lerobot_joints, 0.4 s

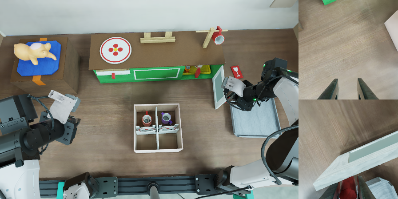R joints -23 100 70 -58 -21 -84, 316 -314 103, 16 32 -93, 88 -48 -1, 15. L joints 18 57 62 -72 20 38, 214 261 230, 46 -20 -87, -40 -92 0, 19. Camera 68 28 791, 35 -1 -94, -3 -100 0
{"right_j1.pos": -22.7, "right_j2.pos": 99.8, "right_j3.pos": 70.4, "right_j4.pos": -58.3, "right_j5.pos": -21.1, "right_j6.pos": -83.8, "right_grip.pos": 16, "left_j1.pos": 18.1, "left_j2.pos": 56.9, "left_j3.pos": 61.5, "left_j4.pos": -71.7, "left_j5.pos": 20.1, "left_j6.pos": 38.5, "left_grip.pos": 20}

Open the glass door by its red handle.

{"right_j1.pos": -25.6, "right_j2.pos": 103.9, "right_j3.pos": 75.9, "right_j4.pos": -61.3, "right_j5.pos": -18.7, "right_j6.pos": -89.8, "right_grip.pos": 9, "left_j1.pos": 18.1, "left_j2.pos": 56.9, "left_j3.pos": 61.5, "left_j4.pos": -71.7, "left_j5.pos": 20.1, "left_j6.pos": 38.5, "left_grip.pos": 22}
